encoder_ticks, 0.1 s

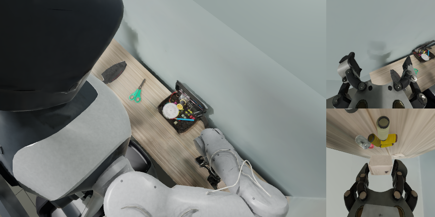R joints 3 -39 -46 -102 -30 -7 87, 253 -436 51, -18 -66 -73, 97 -26 -1, 68. L joints 96 -72 -149 -118 14 -50 -70, 353 448 356, 90 -37 -25, -38 -92 -1, 121. Camera 66 -265 994, 24 25 -94, 72 -69 0
2077,1601,1529,884,1710,1970,3041,68,3144,1229,358,702,2207,1483,1251,121

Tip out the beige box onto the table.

2103,1559,1483,896,1739,1994,3041,56,3144,1229,358,702,2207,1483,1251,121
